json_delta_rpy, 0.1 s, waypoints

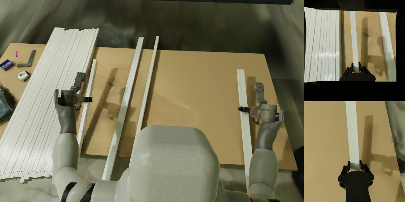R 569 -410 79, 58 1 -81, 2 -100 0, 36. L 551 447 86, 56 0 -83, 1 -100 0, 18. Camera -69 36 1072, 54 5 -84, 9 -100 0

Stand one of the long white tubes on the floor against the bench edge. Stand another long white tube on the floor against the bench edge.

{"right": {"position": {"x": -39.3, "y": -3.8, "z": 24.0}, "rotation": {"roll": -0.4, "pitch": -6.7, "yaw": 0.0}, "grip": 0.35}, "left": {"position": {"x": -41.6, "y": 3.4, "z": 24.9}, "rotation": {"roll": 0.7, "pitch": -7.0, "yaw": 0.4}, "grip": 0.07}}
